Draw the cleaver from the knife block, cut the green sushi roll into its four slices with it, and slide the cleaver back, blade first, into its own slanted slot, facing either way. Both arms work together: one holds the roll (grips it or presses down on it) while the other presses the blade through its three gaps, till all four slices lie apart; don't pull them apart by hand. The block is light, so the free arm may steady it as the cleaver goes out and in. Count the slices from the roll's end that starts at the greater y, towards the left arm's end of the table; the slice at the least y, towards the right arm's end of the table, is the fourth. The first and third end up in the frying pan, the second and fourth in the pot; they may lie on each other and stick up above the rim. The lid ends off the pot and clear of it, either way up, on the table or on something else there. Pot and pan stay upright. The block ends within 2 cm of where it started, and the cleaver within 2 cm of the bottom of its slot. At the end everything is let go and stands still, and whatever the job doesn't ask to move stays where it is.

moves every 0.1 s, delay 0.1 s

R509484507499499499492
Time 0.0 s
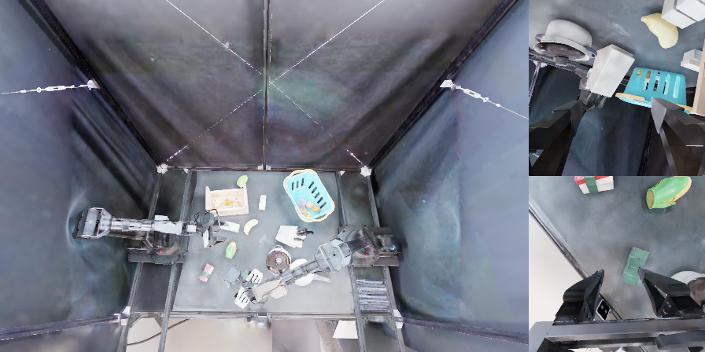C564 R484794260471595514553504585064 L467772316589545506482523596064

R519469514499497497492
R534459525497495495495
R546458533496494494500
R554465538496493493500
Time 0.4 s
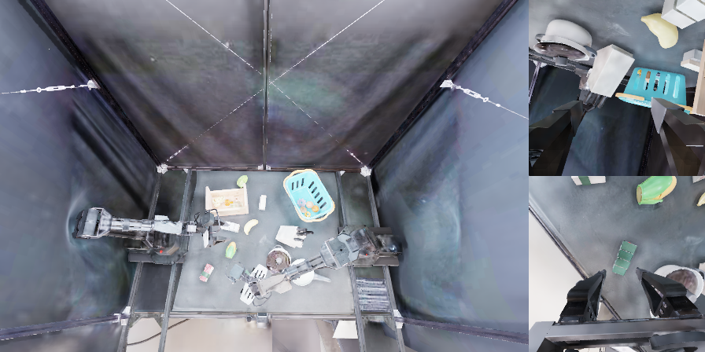C564 R493788265476597511549502587057 L467772316589545506482523596064

R557471538496493492500
R558476537496492492500
R558480537496492491500
R547493530497494493500
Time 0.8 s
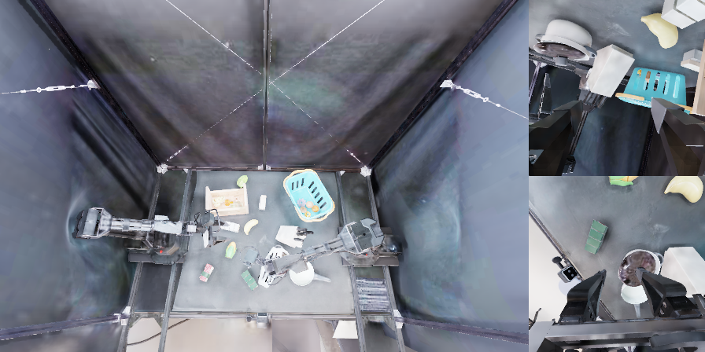C564 R512778279485599505539501592057 L467772316589545506482523596064

R536504523498495494500
R520507511499497496500
R509503503
R502500500
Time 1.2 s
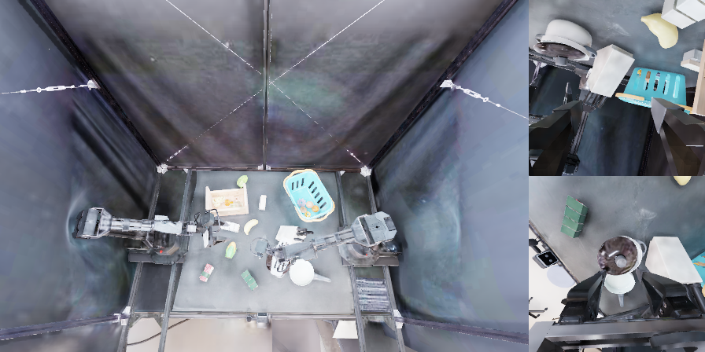C564 R523779286492600503534500594057 L467772316589545506482523596064

hold
hold
R500508500
R500516500500500499500
R498519501
